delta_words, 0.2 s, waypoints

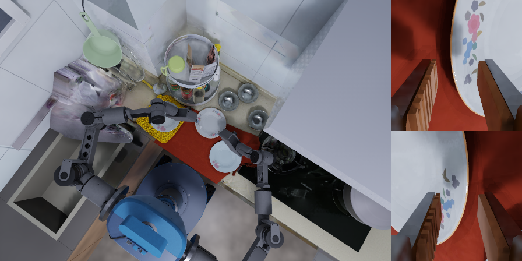R 139 1272 166, -41 81 42, 56 59 -58, 20. L -13 1271 250, 55 83 -11, 82 -56 -15, 21. Camera 1308, 0 99 15, 100 0 0

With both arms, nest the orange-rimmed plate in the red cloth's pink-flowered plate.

R left 6 down 10 away 4 tipaway 0 close 5 L right 6 down 9 near 2 tipaway 0 close 5
